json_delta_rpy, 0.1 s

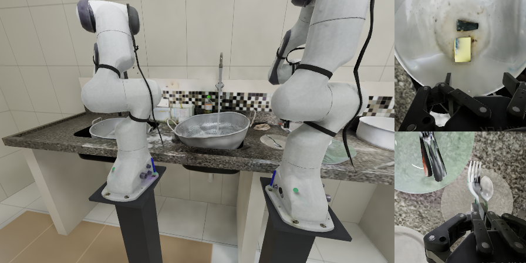R 424 -386 309, -18 -3 -98, -23 97 2, 9. L 496 658 304, 5 -1 -100, 98 -20 5, 88. Camera -538 -53 628, 91 17 -37, 18 -98 0

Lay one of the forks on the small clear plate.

{"right": {"position": {"x": 0.3, "y": 0.2, "z": -12.7}, "rotation": {"roll": 0.1, "pitch": 0.0, "yaw": 0.2}, "grip": 0.00}}
